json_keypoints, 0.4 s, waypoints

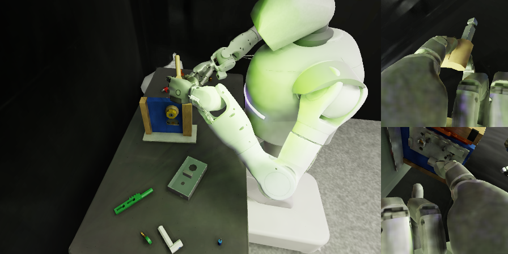R 390 -204 163, 26 82 -51, -79 48 37, 31, tips -51 -70 199, -49 -110 198, -29 -73 101, -9 -76 96, 11 -84 87. L 446 -14 336, 9 -93 -36, 98 15 -15, 19, tips -43 82 193, -44 111 194, -23 80 98, -2 81 92, 15 86 84. Camera 364 727 826, 4 -70 -72, -100 -5 0
{"right": {"points": [358.2, -302.6, 223.2, 409.9, -216.3, 153.0, 369.2, -191.6, 172.2], "thumb": [-51.3, -70.5, 199.1], "index": [-49.0, -110.0, 198.2], "middle": [-29.1, -73.4, 100.8], "ring": [-8.9, -76.5, 95.9], "little": [10.6, -84.5, 87.0]}, "left": {"points": [435.3, 97.1, 379.3, 465.0, -11.4, 333.5, 427.2, -17.4, 339.4], "thumb": [-42.6, 82.5, 193.4], "index": [-43.6, 111.1, 193.6], "middle": [-23.1, 79.9, 98.1], "ring": [-2.3, 81.1, 92.4], "little": [14.9, 85.8, 84.0]}}

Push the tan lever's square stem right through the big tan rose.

{"right": {"points": [363.3, -307.3, 220.8, 411.1, -232.4, 136.3, 369.7, -207.6, 149.8], "thumb": [-51.3, -70.4, 199.1], "index": [-49.3, -110.7, 198.4]}, "left": {"points": [439.0, 103.8, 364.5, 455.0, -11.0, 332.0, 436.1, -13.6, 338.0], "index": [-43.5, 110.9, 193.5], "middle": [-23.1, 80.0, 98.0]}}
